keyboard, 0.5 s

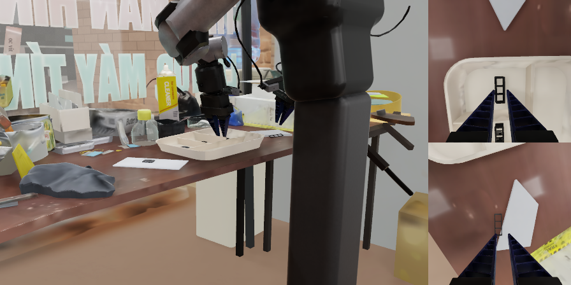R 221 228 1402, -30 95 11, -44 -24 87, 21. L 25 262 1323, 22 96 19, 73 -3 -69, 23. Camera 285, 0 21 98, 100 0 0

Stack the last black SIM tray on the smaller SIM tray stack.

R> x1 L> a7 r29 s7 x1
